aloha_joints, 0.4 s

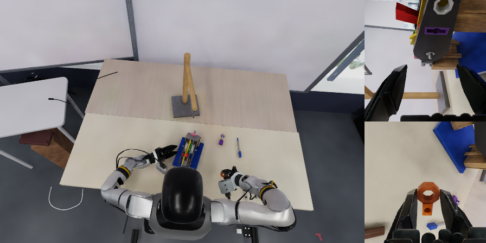R joints -19 -128 58 -36 1 -24 2, 180 -188 88, 41 42 -81, 74 37 56, 28. L joints -25 53 -41 8 48 -38 23, 284 46 86, 44 -90 -2, -4 0 -100, 63. Camera -91 8 1041, 49 1 -87, 7 -100 2
[-0.433, 0.927, -0.719, 0.142, 0.833, -0.668, 0.409, 0.77, -0.335, -2.238, 1.012, -0.634, 0.019, -0.411, 0.028, 0.34]

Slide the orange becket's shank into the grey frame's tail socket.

[-0.433, 0.927, -0.719, 0.142, 0.833, -0.668, 0.409, 0.77, -0.368, -2.021, 1.282, -0.769, -0.600, -0.256, -0.466, 0.19]
